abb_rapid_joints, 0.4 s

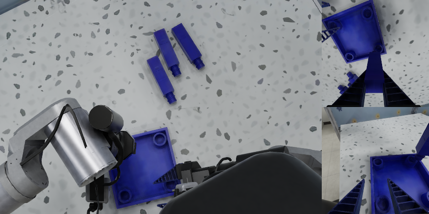R joints 14 -42 48 -127 -46 27 -136, 136 39 70, 26 84 -47, 96 -30 0, 49. L joints -60 46 -54 -122 69 96 -142, 278 79 145, -3 -5 -100, 52 85 -6, 30. Camera 176 13 1012, 14 -8 -99, -47 -88 0
T_ROB_R: MoveAbsJ [14.2,-41.7,48.2,-126.7,-45.6,27.1,-135.6], vmax, fine, tool0;
T_ROB_R: g_MoveTo 49.4;
T_ROB_L: MoveAbsJ [-60.1,46.0,-54.3,-122.4,68.9,95.5,-141.8], vmax, fine, tool0;
T_ROB_L: g_MoveTo 29.6;

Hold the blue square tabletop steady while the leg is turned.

T_ROB_R: MoveAbsJ [13.7,-41.7,50.5,-125.7,-43.0,25.8,-134.2], vmax, fine, tool0;
T_ROB_R: g_MoveTo 49.7;
T_ROB_L: MoveAbsJ [-63.6,46.4,-58.6,-123.6,68.4,95.2,-145.0], vmax, fine, tool0;
T_ROB_L: g_MoveTo 0.0;
